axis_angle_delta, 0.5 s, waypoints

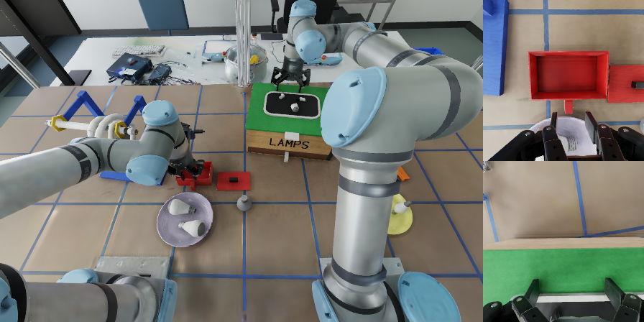R 744 -178 158, 1 0 -100, -14 -99 0, 88. L 367 201 97, 0 0 -100, 0 -100 0, 40. Camera 1 -5 750, 55 3 -83, 1 -100 -2

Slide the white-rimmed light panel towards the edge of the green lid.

right position: -3.3 0.5 0.0; rotation: 0.29 0.95 0.09 0.3
left position: 0.0 0.0 0.0; gripper: 4.0
